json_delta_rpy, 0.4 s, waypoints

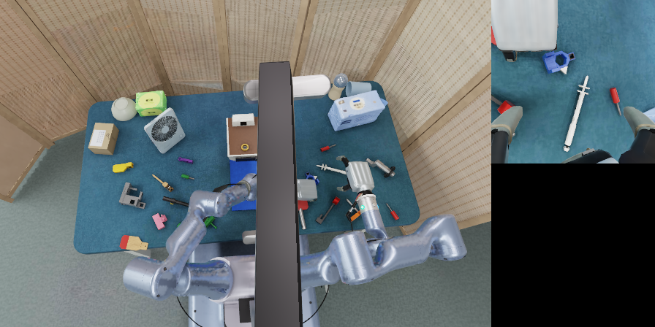R 333 -349 162, 36 33 -87, 93 -4 37, 99, tips 5 44 132, 6 159 139, -7 87 84, -25 86 81, -44 91 80. L 278 -227 11, -12 4 -99, 7 -100 -5, 41, tips -1 62 137, 1 126 145, 11 83 87, 29 84 82, 48 90 80. Camera -38 22 1253, 37 -2 -93, -8 -100 -1

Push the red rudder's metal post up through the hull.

{"right": {"position": {"x": -1.8, "y": 12.1, "z": -1.5}, "rotation": {"roll": 0.7, "pitch": 2.2, "yaw": -1.0}}, "left": {"position": {"x": 0.0, "y": 5.2, "z": 6.2}, "rotation": {"roll": 0.0, "pitch": -0.2, "yaw": -0.1}, "grip": 0.00, "index": {"index_x": 0.0, "index_y": -0.1, "index_z": 0.0}}}
